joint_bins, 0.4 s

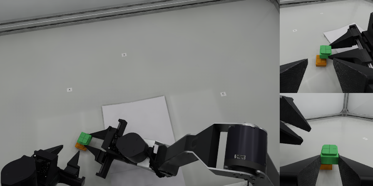R joints 63 125 44 60 4 2, 229 144 48, 47 81 -35, 86 -50 -1, 32. L joints -23 28 8 -20 5 4, 199 195 89, 68 -38 -63, -49 -87 0, 51. Camera 36 32 722, 43 -8 -90, -19 -98 0

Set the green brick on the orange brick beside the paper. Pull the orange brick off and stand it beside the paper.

128 129 132 125 128 128 0 130 121 127 124 129 128 150
